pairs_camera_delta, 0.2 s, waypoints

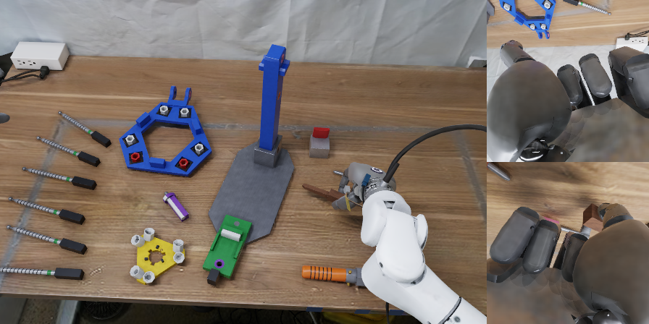R 207 80 963, -23 49 84, -51 67 -54, 15, tips -27 -154 232, -25 -177 234, -7 -141 131, 15 -145 126, 32 -144 124. L -428 -108 768, 50 26 83, -36 -81 47, 88, tips -59 112 238, -60 214 237, -18 134 146, 1 139 144, 16 150 121. Camera 853, 1 -61 -79

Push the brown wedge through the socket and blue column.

R: position x=-18 y=-75 z=+48 rotation rx=+0.8 ry=-6.0 rz=-7.6 grip=-15 index index_x=+0 index_y=+0 index_z=+0 little little_x=+0 little_y=+0 little_z=+0 | L: position x=+0 y=+0 z=+0 rotation rx=+0.2 ry=+0.1 rz=+0.3 grip=+2 thumb thumb_x=+0 thumb_y=+1 thumb_z=+0 index index_x=+1 index_y=-2 index_z=+0
